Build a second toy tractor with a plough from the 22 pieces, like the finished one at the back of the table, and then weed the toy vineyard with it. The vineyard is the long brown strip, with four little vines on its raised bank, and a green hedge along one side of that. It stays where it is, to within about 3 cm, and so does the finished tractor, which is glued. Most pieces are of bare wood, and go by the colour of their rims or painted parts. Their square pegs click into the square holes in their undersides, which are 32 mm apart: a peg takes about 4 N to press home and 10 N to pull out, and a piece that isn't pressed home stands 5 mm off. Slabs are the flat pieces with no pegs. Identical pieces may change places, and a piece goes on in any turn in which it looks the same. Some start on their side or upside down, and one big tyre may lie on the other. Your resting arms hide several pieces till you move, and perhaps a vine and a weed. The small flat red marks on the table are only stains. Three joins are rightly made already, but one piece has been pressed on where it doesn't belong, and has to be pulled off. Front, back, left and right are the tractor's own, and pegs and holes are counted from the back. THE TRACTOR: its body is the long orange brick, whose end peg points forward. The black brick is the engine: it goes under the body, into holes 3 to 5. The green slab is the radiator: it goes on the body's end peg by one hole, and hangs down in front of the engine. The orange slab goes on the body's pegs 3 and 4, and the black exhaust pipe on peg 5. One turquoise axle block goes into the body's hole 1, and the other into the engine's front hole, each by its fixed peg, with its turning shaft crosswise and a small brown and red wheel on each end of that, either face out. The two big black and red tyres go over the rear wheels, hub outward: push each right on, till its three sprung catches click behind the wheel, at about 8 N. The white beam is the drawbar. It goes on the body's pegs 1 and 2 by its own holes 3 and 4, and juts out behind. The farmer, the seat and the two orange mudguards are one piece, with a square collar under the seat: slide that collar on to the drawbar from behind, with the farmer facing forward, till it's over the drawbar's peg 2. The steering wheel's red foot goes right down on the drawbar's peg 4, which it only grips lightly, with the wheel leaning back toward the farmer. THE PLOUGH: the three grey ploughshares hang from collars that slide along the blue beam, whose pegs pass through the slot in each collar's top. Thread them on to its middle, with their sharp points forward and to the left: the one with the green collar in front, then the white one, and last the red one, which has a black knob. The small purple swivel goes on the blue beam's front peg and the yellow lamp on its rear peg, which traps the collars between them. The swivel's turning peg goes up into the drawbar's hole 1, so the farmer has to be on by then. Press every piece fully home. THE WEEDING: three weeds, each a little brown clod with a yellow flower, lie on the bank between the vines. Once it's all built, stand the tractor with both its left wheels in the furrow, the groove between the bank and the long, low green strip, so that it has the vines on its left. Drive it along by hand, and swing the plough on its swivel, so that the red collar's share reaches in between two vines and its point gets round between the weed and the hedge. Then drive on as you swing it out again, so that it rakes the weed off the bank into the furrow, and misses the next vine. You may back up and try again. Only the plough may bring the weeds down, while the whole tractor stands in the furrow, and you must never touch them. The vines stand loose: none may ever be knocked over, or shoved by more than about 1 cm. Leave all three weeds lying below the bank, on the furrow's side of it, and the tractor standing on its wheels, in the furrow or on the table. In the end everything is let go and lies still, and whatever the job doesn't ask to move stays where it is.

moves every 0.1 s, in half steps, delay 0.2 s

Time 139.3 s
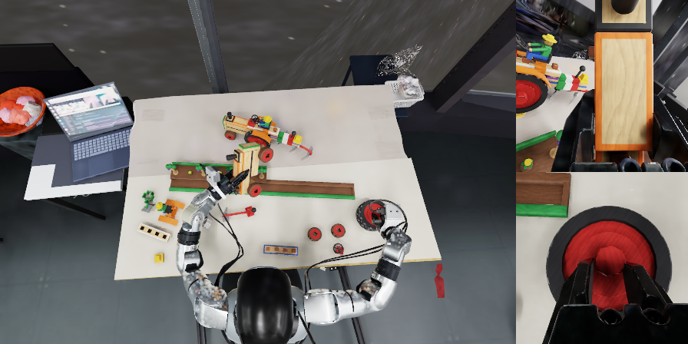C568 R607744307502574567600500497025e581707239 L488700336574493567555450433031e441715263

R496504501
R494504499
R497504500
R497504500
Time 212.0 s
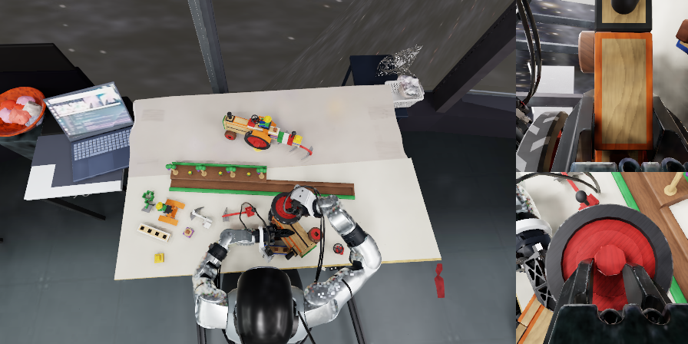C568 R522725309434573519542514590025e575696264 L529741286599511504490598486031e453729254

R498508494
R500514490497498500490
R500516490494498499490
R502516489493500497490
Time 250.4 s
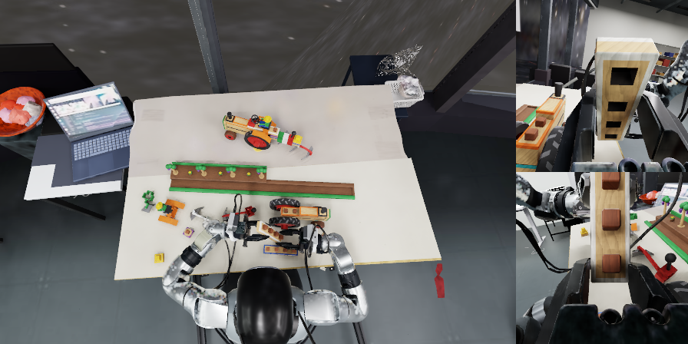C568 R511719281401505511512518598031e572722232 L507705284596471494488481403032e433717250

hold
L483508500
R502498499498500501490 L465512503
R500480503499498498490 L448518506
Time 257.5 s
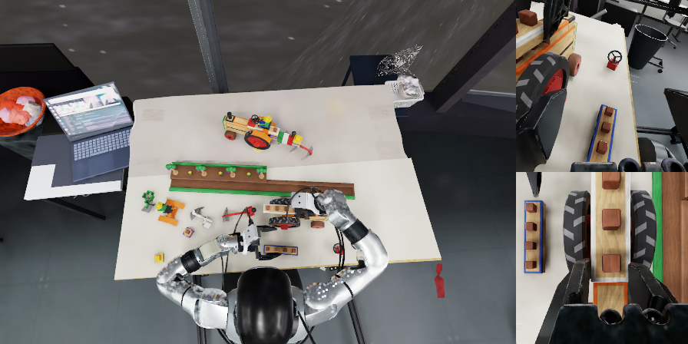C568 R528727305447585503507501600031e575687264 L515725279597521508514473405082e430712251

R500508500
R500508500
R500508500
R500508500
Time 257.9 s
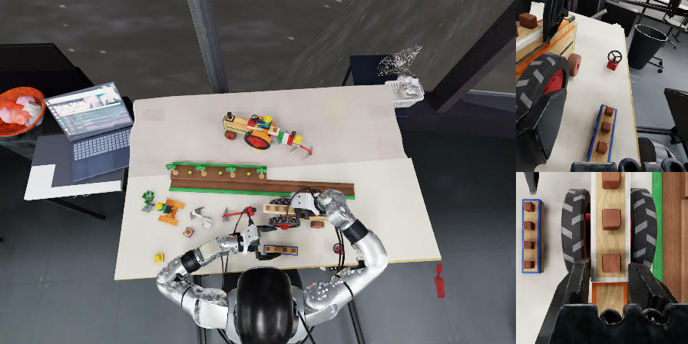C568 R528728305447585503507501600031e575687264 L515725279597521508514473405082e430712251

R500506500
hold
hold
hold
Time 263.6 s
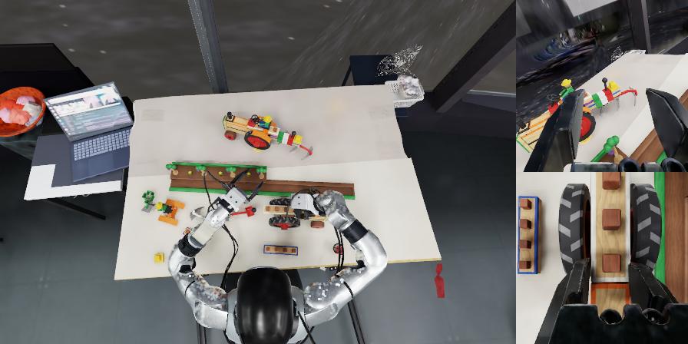C568 R528730305447585503507501600031e575688264 L493687329562496578576530442052e437710263

L240384540525394457500e530492530
L228422510516396447500e531490529
L229472484504400440500e533488528
L244526464492404434500e533486528
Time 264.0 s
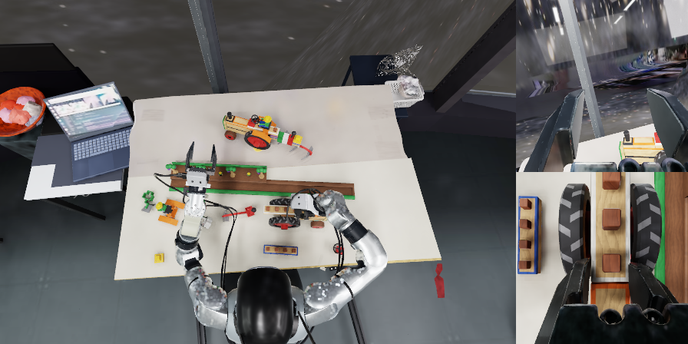C568 R528730305447585503507501600031e575688264 L453662340503469595599516501052e443709268

L273580450481412430500e534486527
L313624443470422428500e535484524
L358656440462434427500e536484523
L407676439453444428500e535482521
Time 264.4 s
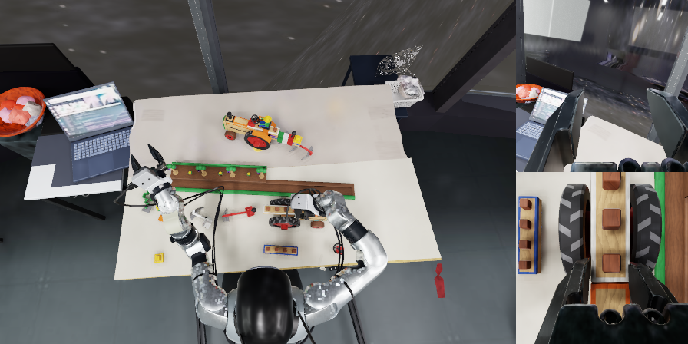C568 R528730305447585503507501600031e575688264 L409667334442485580581477555052e449707273

L453684442448456432500e536484519
L496680446446468436500e535484517
L526666451445478441500e533484515
L549646455445486448500e531484512
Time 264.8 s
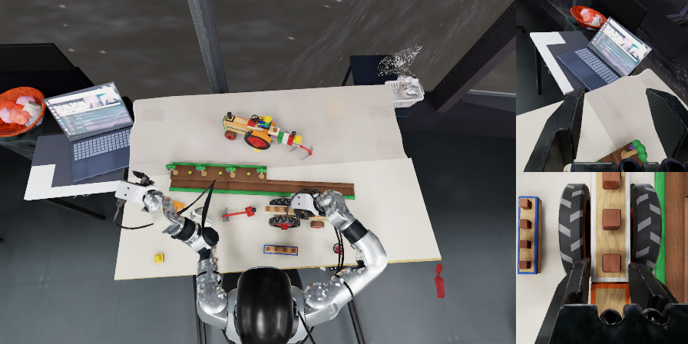C568 R528730305447585503507501600031e575688264 L393699323424537554543466584052e455704277

L562620460447494457500e528484512
L567594463451500464500e526486508
L564570469457504472500e522486506
L556548474466508480500e519490506
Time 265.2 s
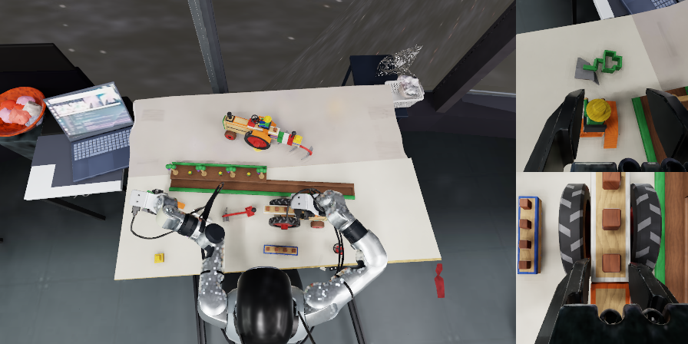C568 R528730305447585503507501600031e575688264 L402727314441575530525482595052e461702279

L541528482475508489500e515492504
L523506491483506497500e510492503
L507490500491506504500e504494502
L497482507496506508500
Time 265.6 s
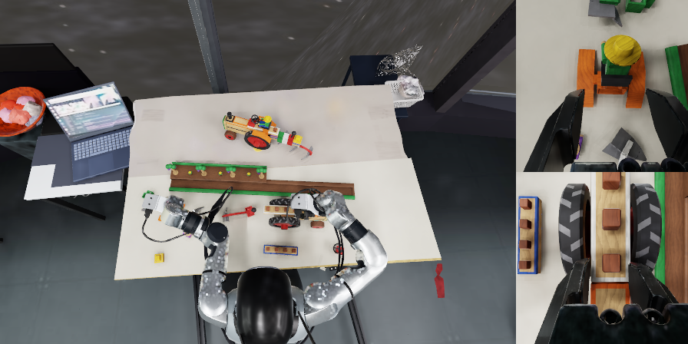C568 R528730305447585503507501600031e575688264 L412739309455588515525496597052e464701280

L494478509499506508500
L493478507500504510500
L491476509500504510500
L491476509500504510500
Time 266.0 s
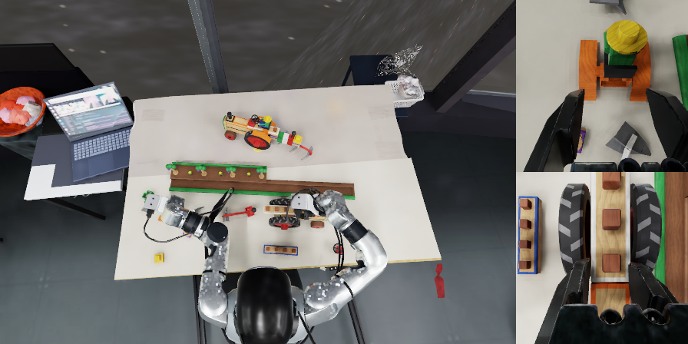C568 R528730305447585503507501600031e575688264 L413740308457590513526498597052e464701280

L493480507500504510500
L495488504500502507500
L498494501
hold
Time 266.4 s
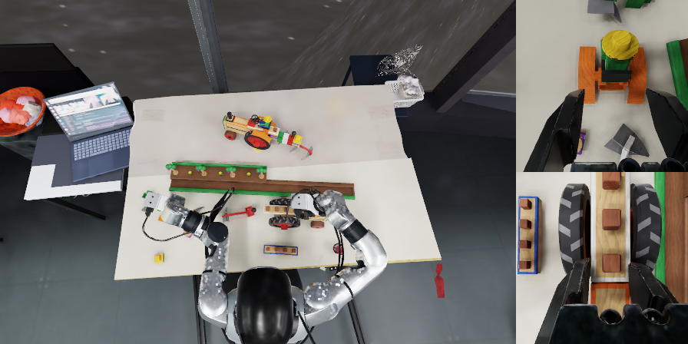C568 R528730305447585503507501600031e575688264 L413738309454588514527499596052e464700280

hold
hold
L488520504
L479538508
L481536509
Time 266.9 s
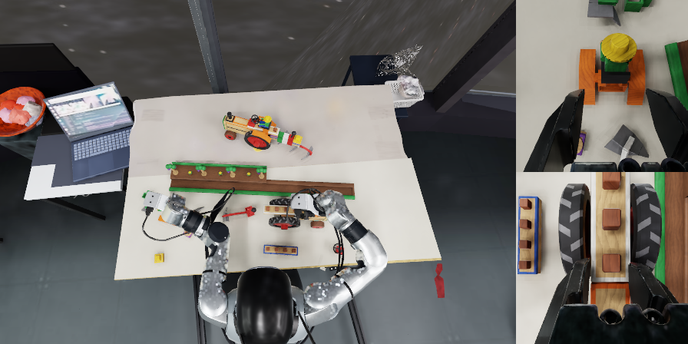C568 R528730305447585503507501600031e575688264 L412738309453587514527499596052e464700280

L488532511
L488530511
L487530509
L489526508
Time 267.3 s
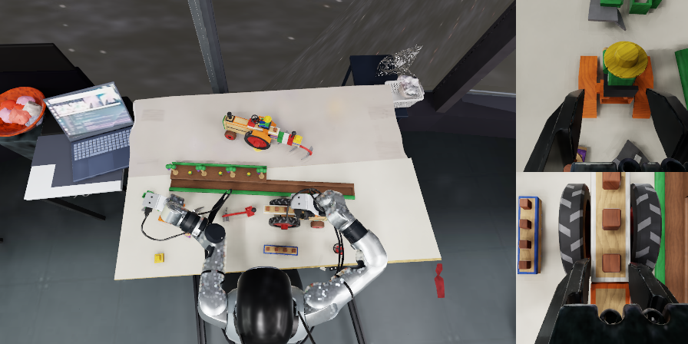C568 R528730305447585503507501600031e575688264 L409743310452587513527501596052e461702279

L495518506
L495516506
L494516505
L492518503
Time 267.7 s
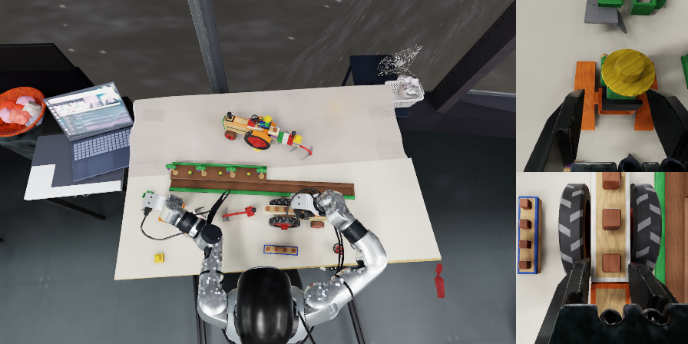C568 R528730305447585503507501600031e575688264 L407747311452587513527500596052e459704278

L492518503
L495518504
L497514502502500499464
L498508501502500499464
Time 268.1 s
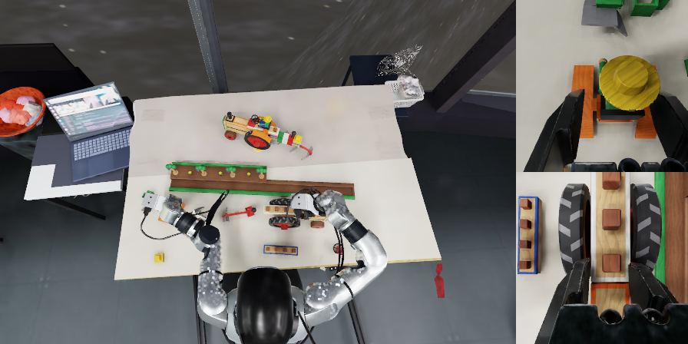C568 R528730305447585503507501600031e575688264 L405749311452587513528500596052e457704278

L498504501502498499478
L500504500500498497487
L500504500500498497487
L502504499500500497487
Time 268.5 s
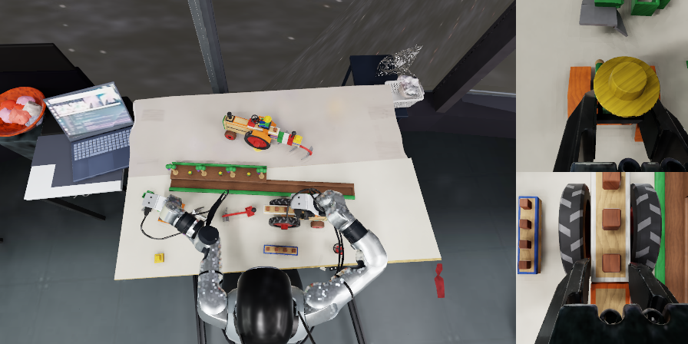C568 R528730305447585503507501600031e575688264 L405750312452587513528500596029e457705277

hold
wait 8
L500484500
L502464499
L484438505505504511490
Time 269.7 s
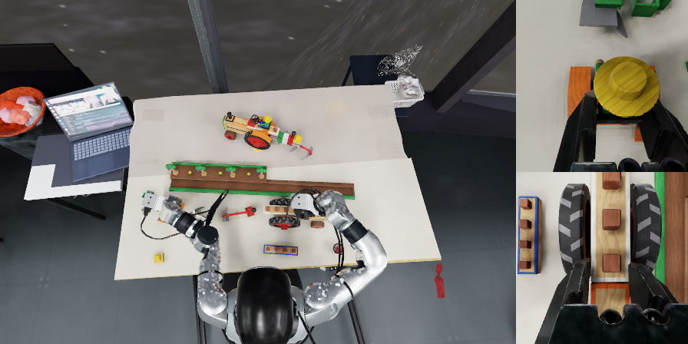C568 R528730305447585503507501600031e575688264 L405750312453587514527500596029e456704277

L459414512510506525490
L451400521515510534490
L451392528520512538490
L460388537524516537490
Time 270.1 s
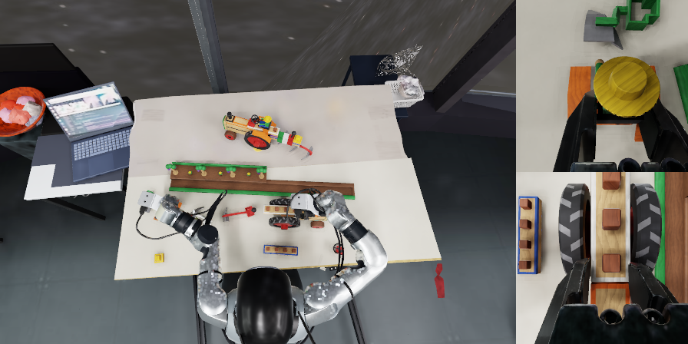C568 R528730305447585503507501600031e575688264 L403742312450585517531499595029e456702278

L463384541525520538490
L475390543524522537490
L482392547526524536490
L494398549526526533490
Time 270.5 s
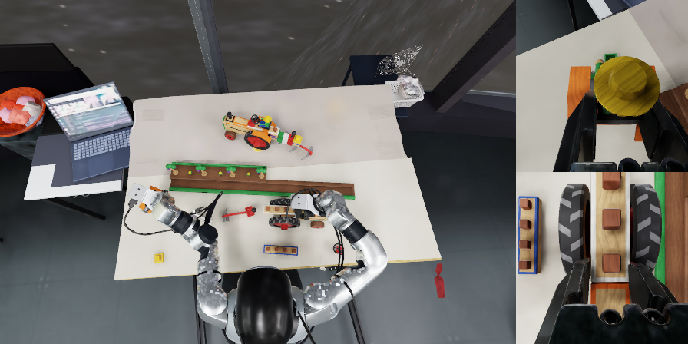C568 R528730305447585503507501600031e575688264 L396726318438571534542493591029e455701278

L499400550526528533490
L509402553525530531490
L513404552527530530490
L522406551526532528490
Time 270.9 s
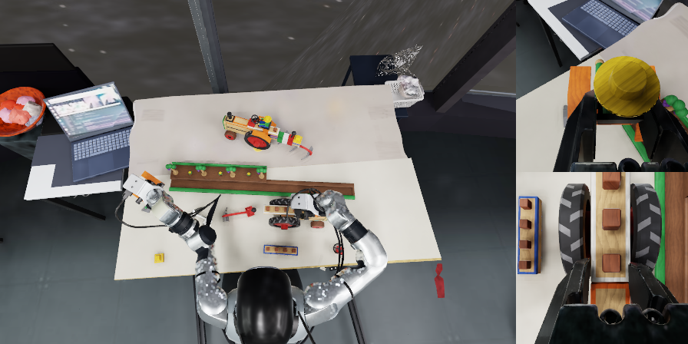C568 R528730305447585503507501600031e575688264 L396712326435555552557490581029e453701277

L528410549526534528490
L534414547524534527490
L538418546523536525490
L543422543520536525490
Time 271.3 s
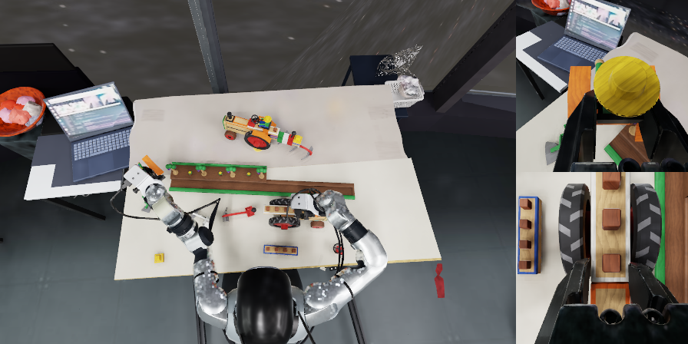C568 R528730305447585503507501600031e575688264 L400699335441538571574490567029e451701276

L548426539520536525490
L556432536520538525490
L556432533519538523490
L560436528519540523490
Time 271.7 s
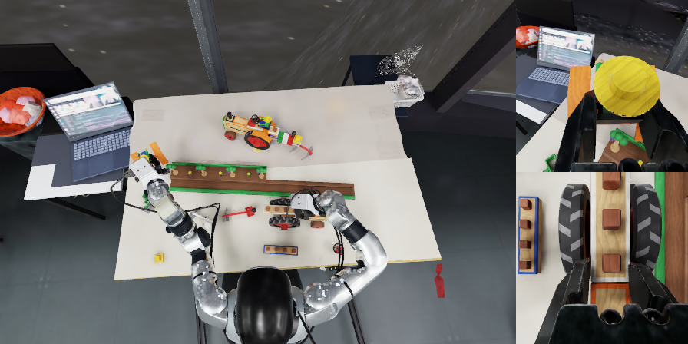C568 R528730305447585503507501600031e575688264 L408690343455525586588495548029e449701276

L563440526518540521490
L567448521517540520490
L569448517516540518490
L570454511514540519490
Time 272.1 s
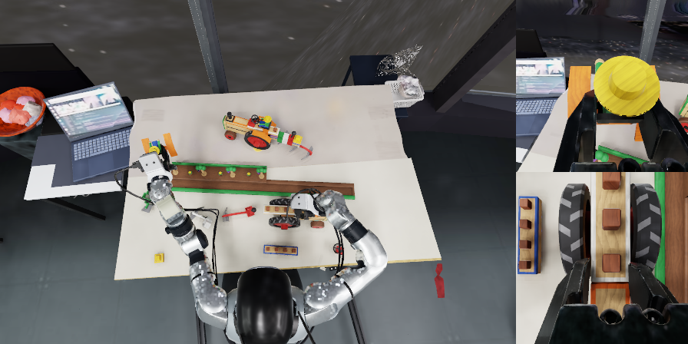C568 R528730305447585503507501600031e575688264 L419683348476514596597503524029e447701275

L570458508514542519490
L571464503513542518490
L572466500513542518490
L570472494510540517490
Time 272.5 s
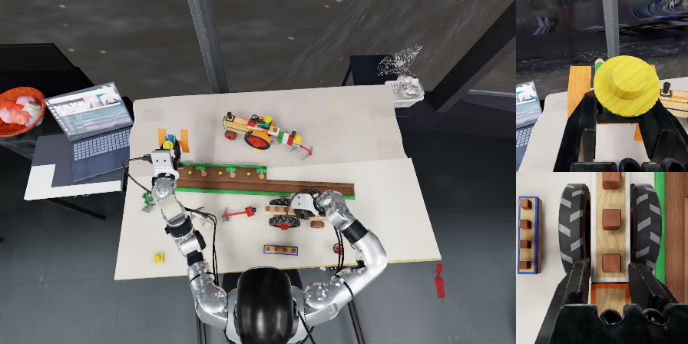C568 R528730305447585503507501600031e575688264 L432679351500509600599512499029e445701274

L572476490510542517490
L571482485509542516490
L569482482509542513490
L567484476508542514490
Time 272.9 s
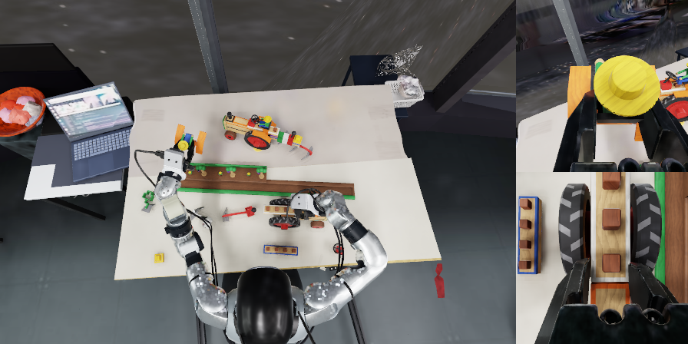C568 R528730305447585503507501600031e575688264 L445678350526509596594521473029e444701273

L564488473508542514490
L562496470505542514490
L563498467507542513490
L557500463504540512490
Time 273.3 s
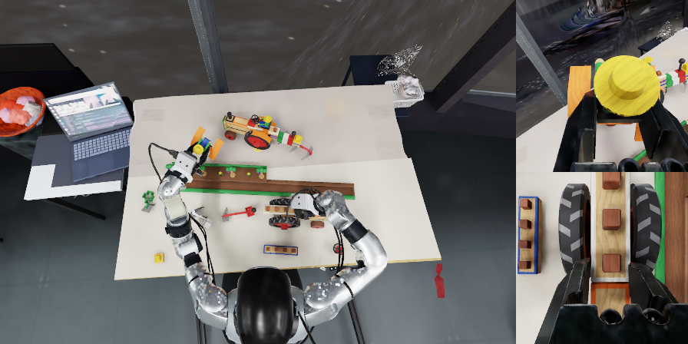C568 R528730305447585503507501600031e575688264 L458679347549512586581529449029e443701272

L555504460504540512490
L553506457503542510490
L553510454501542512490
L549514452500542510490
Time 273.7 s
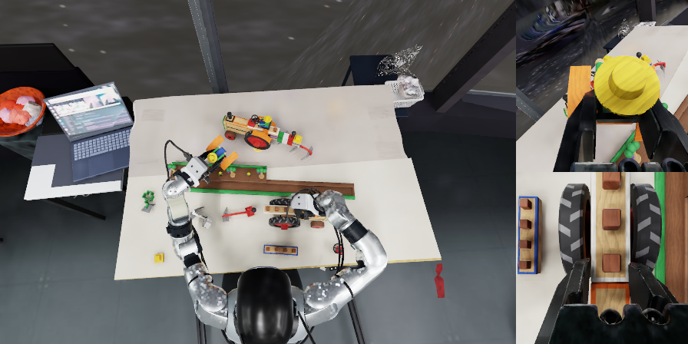C568 R528730305447585503507501600031e575688264 L469684340569519570563532429029e442702271

L546522452498540511490
L542526449495538511490
L542528449495538511490
L529512464499526506490
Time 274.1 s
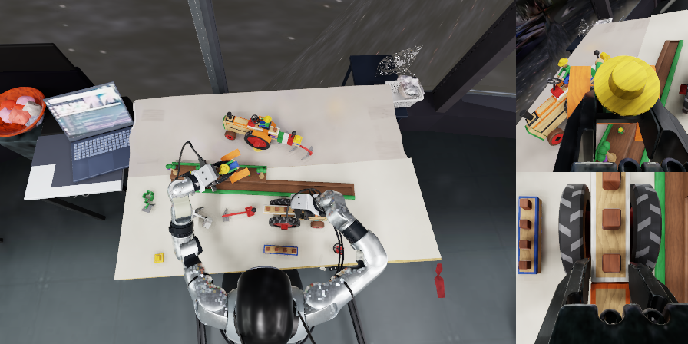C568 R528730305447585503507501600031e575688264 L479691332582529549540531414029e442703271

L527514466498524504490e484492492
L529524462493526507490e483492490
L526520468495522506490
L529524469494520505490
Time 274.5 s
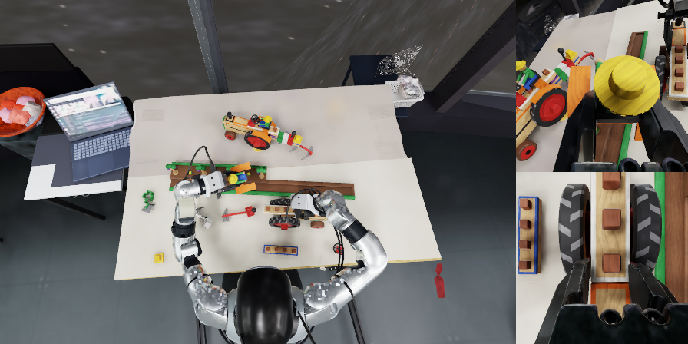C568 R528730305447585503507501600031e575688264 L485698324587537531523526406029e442704270

L527532466490520507490
L525530467490518507490e491496494
L524534468489516508490e488492494
L524540468487514509490
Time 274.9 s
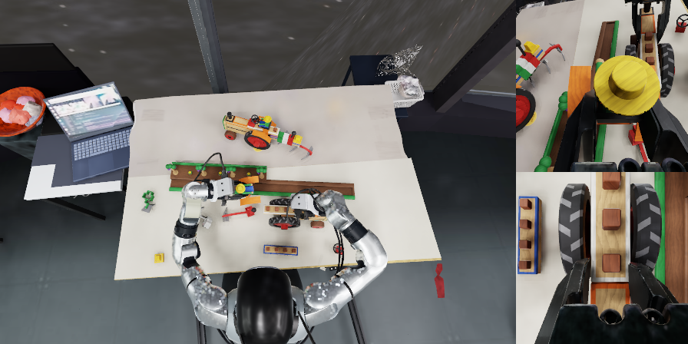C568 R528730305447585503507501600031e575688264 L490707317588545515508517402029e441705269

L528534470489514505490
L518528477492508506490
L514520482494506505490
L509506491e492486499
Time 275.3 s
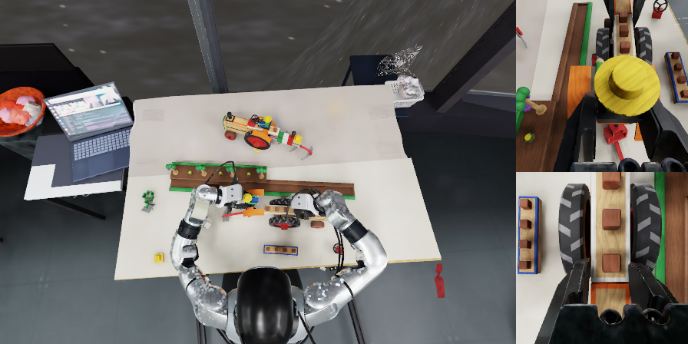C568 R528730305447585503507501600031e575688264 L494718311585553501498505400029e440705268

L508502497501502502490e490482500
L509498496503502500490
L512494499504504499490
L511484505506500498490
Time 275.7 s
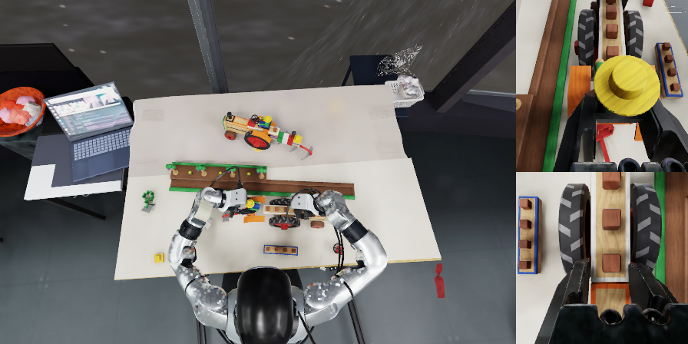C568 R528730305447585503507501600031e575688264 L495724307582558495496497400029e439705267

L514480509508500497490
L520476510509500496490
L521474512511500495490
L521474512511498495490e500486507
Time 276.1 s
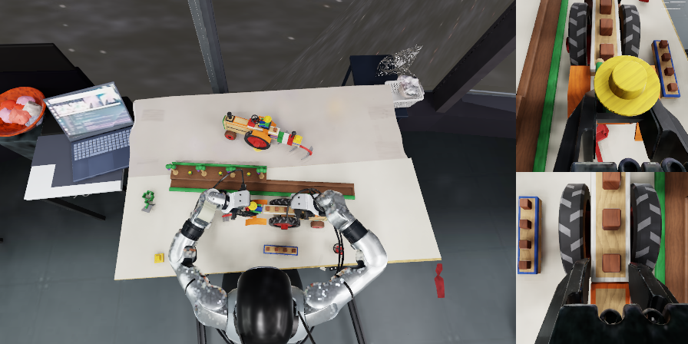C568 R528730305447585503507501600031e575688264 L497727305580559493495495400029e439704268

L521474512513498493490e500484507
L520472510511500492490
L517472510510502490490
R494500502 L514470509510502490490
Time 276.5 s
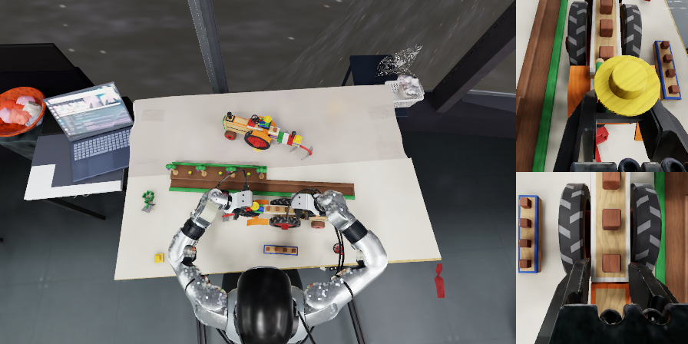C568 R528730305447585503507501600031e575688264 L498727305579561494496495400029e439703269

R494500502 L514470509510502490490
R493500500 L514470509510502490490
R493500500 L514470509510502490490
R493500500 L514470509510502490490
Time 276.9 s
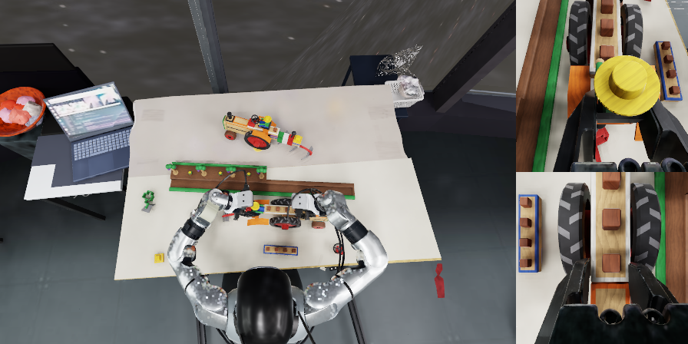C568 R529730305447585503507501600031e575688264 L498727306579561494496495400029e439703269

R493500500 L514470509510502490490
R493500500 L504470512510500493490
R493500500 L495472514510498493490
R493500500 L492468516510498493490
R494500499 L491464519510500493490
L495458521513500491490
L500452527516502488490
L506450525518502487490
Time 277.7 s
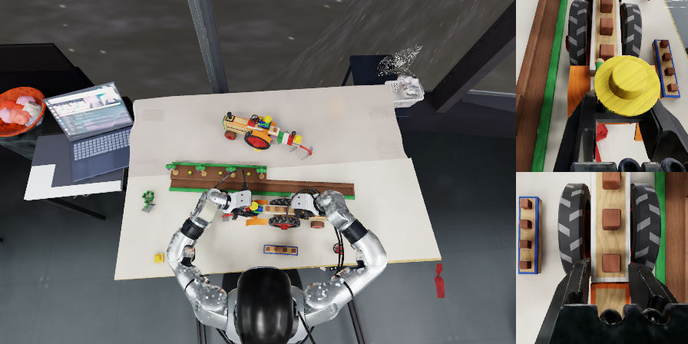C568 R528730305447585503507501600031e575688264 L497727306579561493496494400029e439702268

L509450526516500488490
L507456520515500489490e499482506
L504462519513498491490e498482504
L503468515511498492490
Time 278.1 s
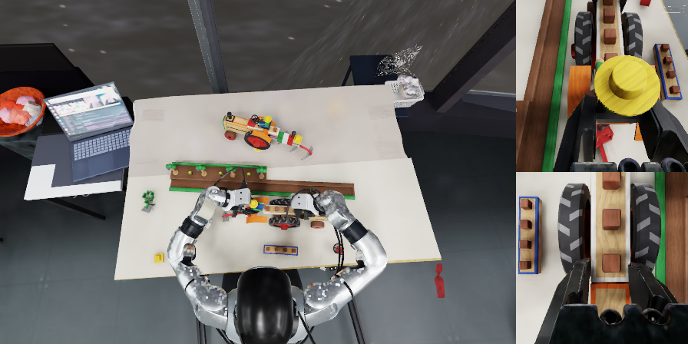C568 R528730305447585503507501600031e575688264 L497724307581559493494497400029e439701269

L505470514510498493490
L503468515510498493490
L503468515511500492490
L502474513510498493490
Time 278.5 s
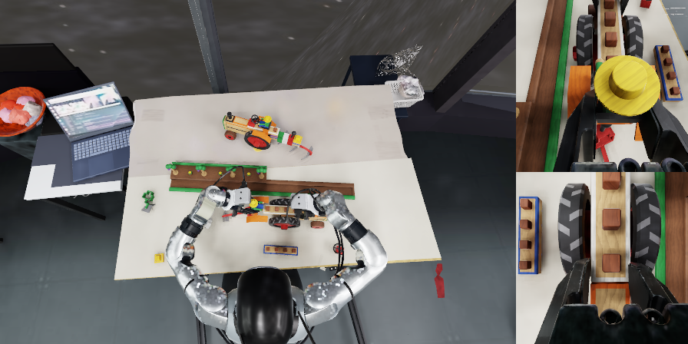C568 R528730305447585503507501600031e575688264 L497723307581558494494498400029e439700269

L503482508506500495490
L502492503
L500496500
hold
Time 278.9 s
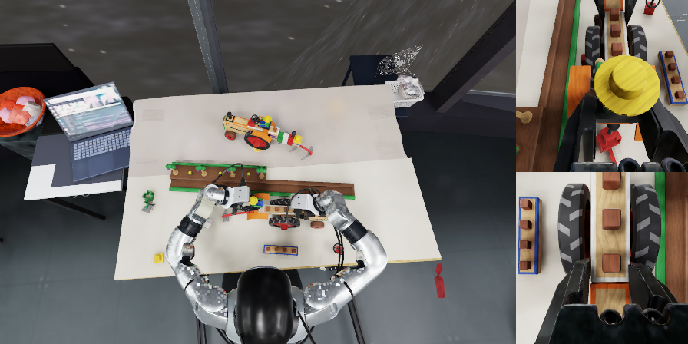C568 R528730305447585503507501600031e575688264 L498720309583556496494502400029e439700270

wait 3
L499512496497498502490
L500520493494498505490
L500522490494498505490
L506518491494500505490
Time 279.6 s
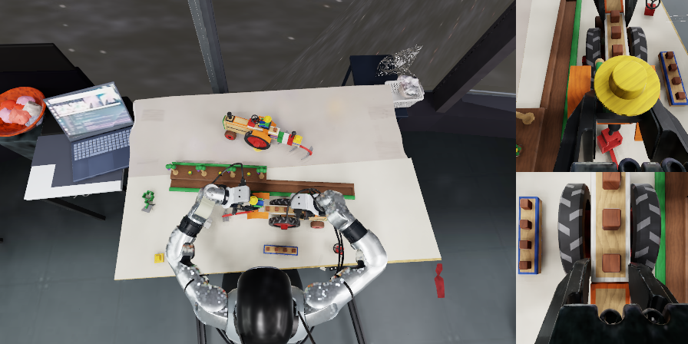C568 R528730305447585503507501600031e575688264 L498720309583556497494502400029e439700270

L510516490495500504490
L513514491
L514510492
L513510493
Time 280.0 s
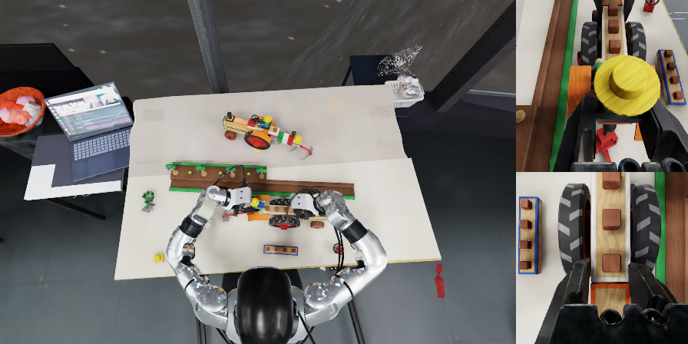C568 R528730305447585503507501600031e575688264 L499722308582557496495500400029e439700269

L509508496
L506508495
L506506495
L506504495
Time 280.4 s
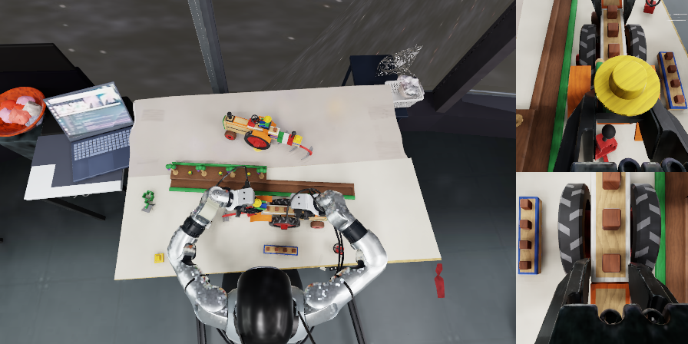C568 R528730305447585503507501600031e575688264 L500722308582557496495499400029e440701270

L505504496
L502504496
L502504496
L502504496
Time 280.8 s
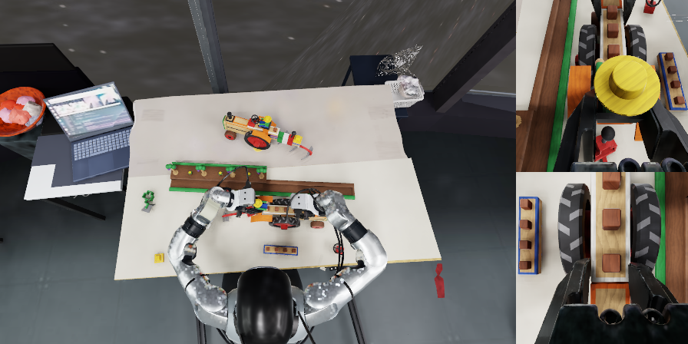C568 R528730305447585503507501600031e575688264 L501723307582557496495499400029e440701270

L500504497
L500504497
hold
hold
hold
